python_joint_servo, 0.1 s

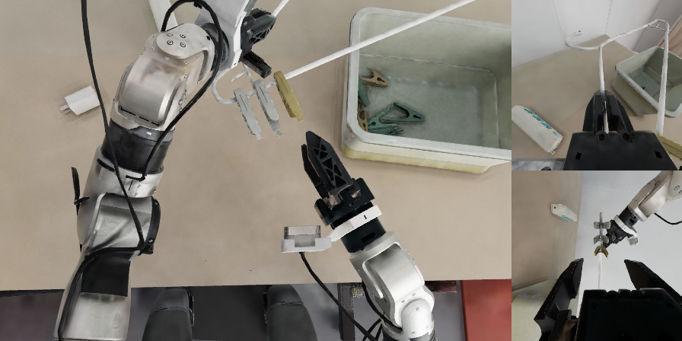R joints -13 -25 -2 -39 -55 -14 36, 311 -63 203, 84 54 -2, -5 12 99, 64. L joints -92 16 -14 46 -27 60 -20, 475 0 212, 68 -55 -48, -59 -80 7, 6. Camera 151 12 701, 24 -2 -97, 7 -100 4
right.servo_j([-0.227, -0.441, -0.035, -0.678, -0.959, -0.249, 0.635])
right.gripper.move(0.064)
left.servo_j([-1.603, 0.280, -0.247, 0.804, -0.463, 1.040, -0.356])
left.gripper.move(0.006)

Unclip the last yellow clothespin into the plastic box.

right.servo_j([-0.301, -0.427, 0.001, -0.596, -0.987, -0.245, 0.626])
left.gripper.move(0.000)
